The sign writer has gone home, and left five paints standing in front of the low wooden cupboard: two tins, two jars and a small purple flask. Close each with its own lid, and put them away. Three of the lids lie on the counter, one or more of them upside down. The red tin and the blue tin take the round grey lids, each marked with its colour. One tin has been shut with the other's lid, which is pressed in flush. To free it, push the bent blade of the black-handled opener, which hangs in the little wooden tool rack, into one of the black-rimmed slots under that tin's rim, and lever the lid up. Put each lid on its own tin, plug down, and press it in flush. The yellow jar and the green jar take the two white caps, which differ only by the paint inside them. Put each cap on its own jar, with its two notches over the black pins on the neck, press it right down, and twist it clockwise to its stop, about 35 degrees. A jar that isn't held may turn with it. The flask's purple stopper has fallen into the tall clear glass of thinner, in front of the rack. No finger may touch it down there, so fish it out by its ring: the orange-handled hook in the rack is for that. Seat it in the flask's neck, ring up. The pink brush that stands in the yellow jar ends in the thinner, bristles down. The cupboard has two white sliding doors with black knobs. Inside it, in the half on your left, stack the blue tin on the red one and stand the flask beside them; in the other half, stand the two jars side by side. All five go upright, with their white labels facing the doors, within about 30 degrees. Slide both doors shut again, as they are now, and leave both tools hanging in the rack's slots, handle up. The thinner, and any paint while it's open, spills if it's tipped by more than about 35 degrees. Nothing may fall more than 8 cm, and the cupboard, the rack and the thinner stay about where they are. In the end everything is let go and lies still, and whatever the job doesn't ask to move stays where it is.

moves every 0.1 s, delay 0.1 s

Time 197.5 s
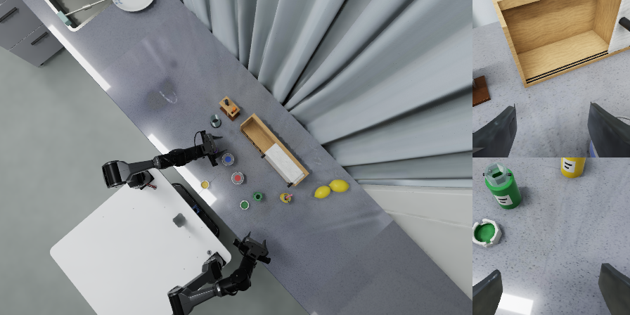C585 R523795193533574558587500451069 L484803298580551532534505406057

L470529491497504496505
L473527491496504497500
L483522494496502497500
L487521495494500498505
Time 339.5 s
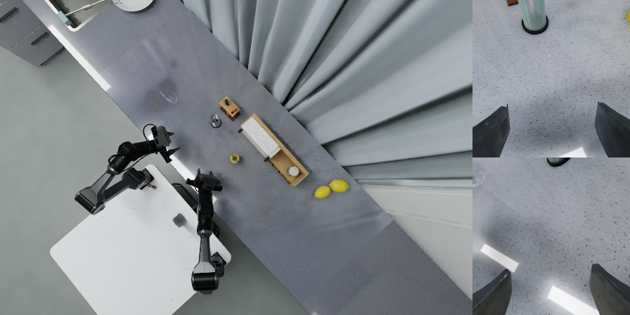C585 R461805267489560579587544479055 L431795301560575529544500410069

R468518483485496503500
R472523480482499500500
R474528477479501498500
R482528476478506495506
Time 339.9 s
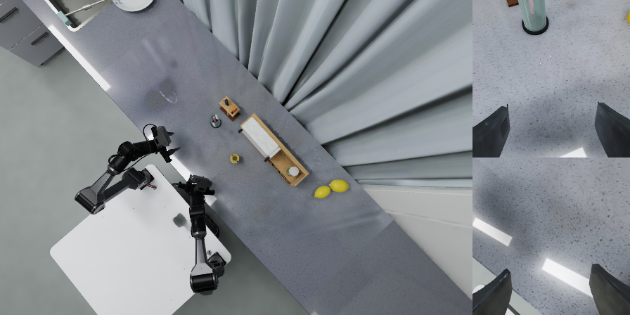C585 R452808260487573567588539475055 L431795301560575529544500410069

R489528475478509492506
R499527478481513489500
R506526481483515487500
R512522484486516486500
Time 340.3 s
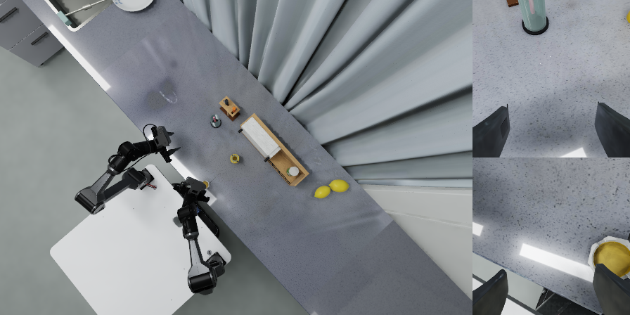C585 R450811252500584554588525460061 L431795301560575529544500410069

R514520487489516487500
R512518489491513489500
R511517491492511491500
R511516493493509491500
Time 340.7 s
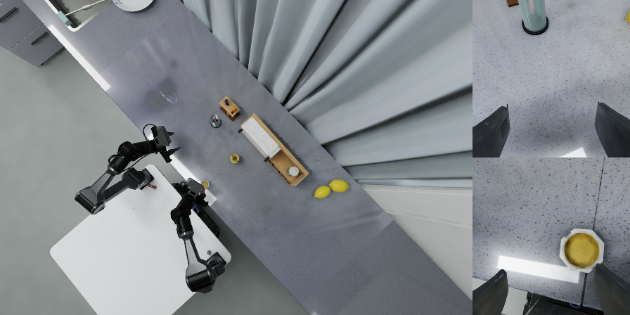C585 R453812249518586548583514446061 L431795301560575529544500410069

R511515493493508492500
R511515493493508491500
R511515493493507491500
R512515493493507491500
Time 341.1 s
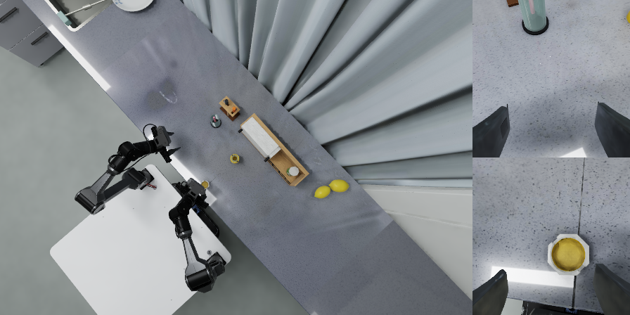C585 R456811249525585547579510439061 L431795301560575529544500410069

R509516493493505493500
R507517494493504494500
R505517494493502494500
R504517494493502494500
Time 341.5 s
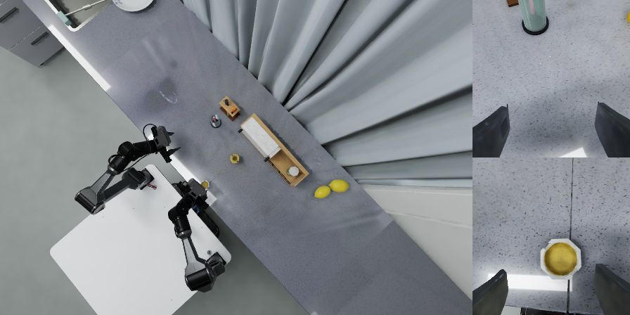C585 R458810249529584546577508436061 L431795301560575529544500410069

R504517494493502495500
R504518494492502495500
R504514495494501496500
R502509496496500497500
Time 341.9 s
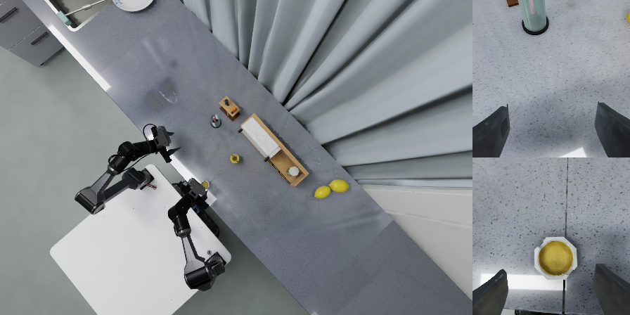C585 R458813248532585542576504435061 L431795301560575529544500410069

R501504497
R501503498
R501502498
R501502499
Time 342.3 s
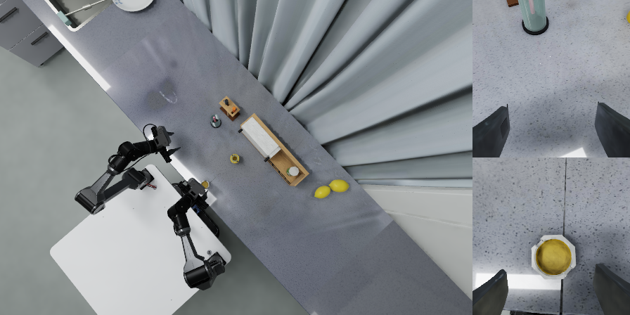C585 R458814248533585541576502435061 L431795301560575529544500410069

hold
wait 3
R506513505500501500500
R512525510500503500500
R512527511
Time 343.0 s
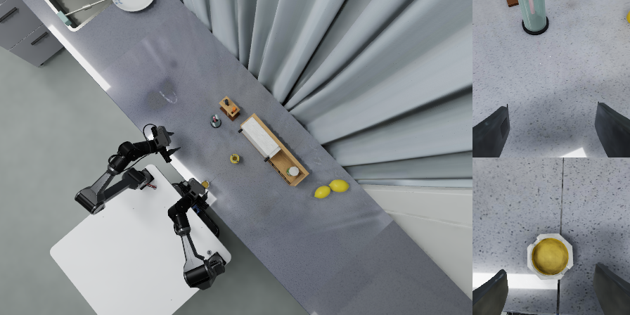C585 R459817247534585540576500435061 L431795301560575529544500410069

R511523512
R509518512
R505508509
R501501505
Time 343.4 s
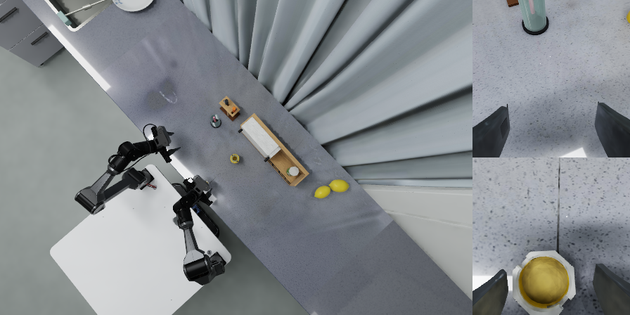C585 R463825250535585538575499434061 L431795301560575529544500410069

R500497502
R500496502
R500496502
R500497502
R500496502
R500496502
R500497502
R500497502
R499497502
R499497501
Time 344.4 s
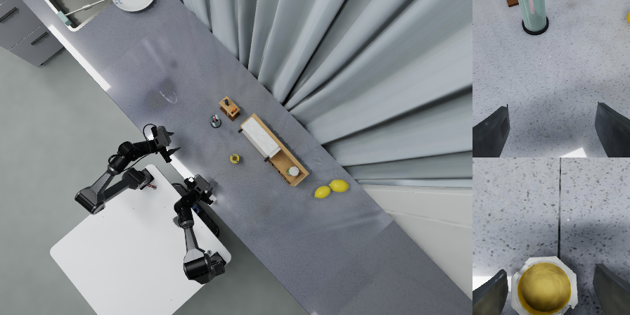C585 R463825251535585539575499434061 L431795301560575529544500410069

R499498501501501500460
R499498500501500500460
R500499500500500500460
R500499500500500500460
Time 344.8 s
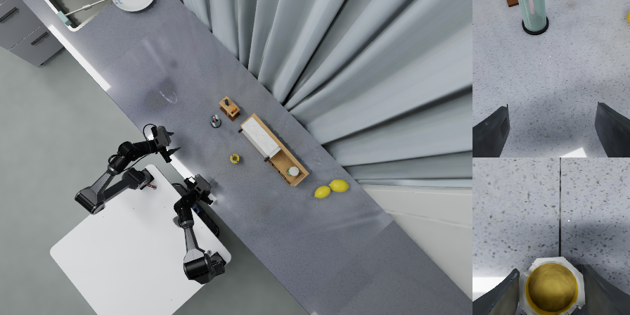C585 R463825251535585539574500433043 L431795301560575529544500410069

R500499500500500500460
R500499500500500500460
R500484499501499501490 L510500491493499497500
R501469499501499503490 L520500483485499494500
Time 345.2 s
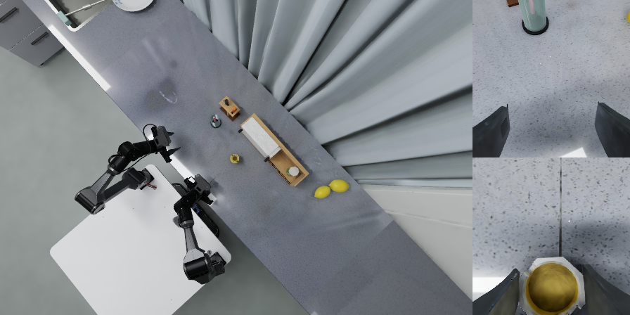C585 R463825251535585539574501433043 L431795300560575529544500410069

R501470498501499503490 L520500483485499494500
R504485501505496507490 L522500480483499493500
R506500505510493511490 L524499477480498492500
R507504508515492514490 L527499474477497492500
